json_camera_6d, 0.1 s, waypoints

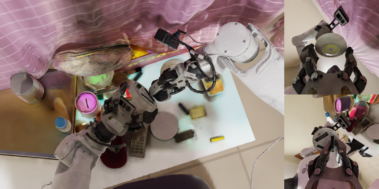R 27 -7 1059, -80 43 43, 53 15 84, 7. L -2 9 1045, 70 -63 -32, -71 -64 -29, 91. Camera 1288, 0 -21 -98
{"right": {"position": [0.027, -0.007, 1.059], "rotation": [-0.296, -0.889, 0.349, 0.529, 0.152, 0.835], "gripper": 0.007}, "left": {"position": [-0.002, 0.009, 1.045], "rotation": [0.027, -0.430, 0.902, -0.710, -0.644, -0.286], "gripper": 0.091}}

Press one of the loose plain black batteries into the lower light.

{"right": {"position": [0.031, -0.012, 1.054], "rotation": [-0.312, -0.917, 0.248, 0.454, 0.086, 0.887], "gripper": 0.055}, "left": {"position": [-0.002, 0.009, 1.046], "rotation": [0.025, -0.428, 0.903, -0.709, -0.645, -0.287], "gripper": 0.055}}
